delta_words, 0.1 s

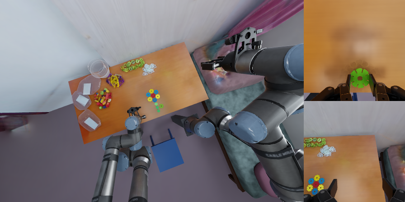R 287 459 244, -17 87 47, 95 1 32, 88. L -118 856 -73, 0 100 0, 94 0 35, 39. Camera 890, -1 100 10, 100 1 0

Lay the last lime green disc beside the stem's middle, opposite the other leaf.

R right 0 L up 2 tipaway 0 close 14
